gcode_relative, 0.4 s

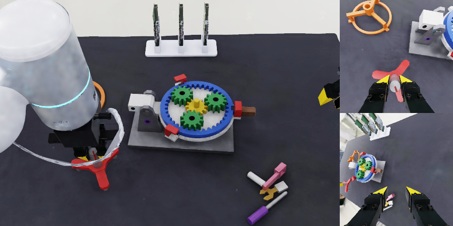R 589 -322 170, 21 41 -89, 8 -91 -40, 39. L 538 179 94, 17 0 -99, 0 -100 0, 20. Camera 128 17 686, 66 0 -75, -4 -100 -3

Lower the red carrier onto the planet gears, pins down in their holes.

T1 G91 G1 X0.0 Y0.0 Z0.0 A0.0 B0.0 C0.0 S40.0
T2 G91 G1 X7.8 Y-14.9 Z10.8 A0.2 B0.3 C-2.3 S0.0
